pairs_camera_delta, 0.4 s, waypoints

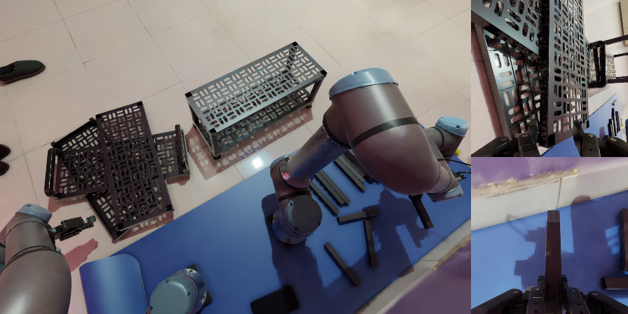R 679 147 907, 9 79 61, -98 16 -7, 22. L -515 232 858, 68 -17 72, 56 -52 -65, 48. Camera 1003, 0 -40 -92

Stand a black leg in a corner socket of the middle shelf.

R: position x=-43 y=-123 z=-4 rotation rx=+5.1 ry=+10.8 rz=-9.5 grip=-22 | L: position x=+0 y=+0 z=+0 grip=-1
